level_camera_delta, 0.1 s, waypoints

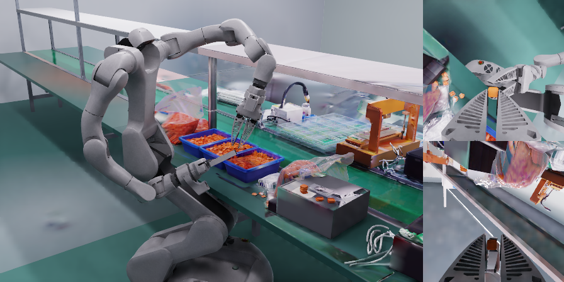R 84 668 1684, 89 -45 1, 14 29 95, 31. L 101 629 1693, -34 93 -15, -93 -31 22, 20. Camera 869, 0 34 94, 100 0 0

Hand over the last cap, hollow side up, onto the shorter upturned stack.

R502490499499500500502 L500500500500500500498
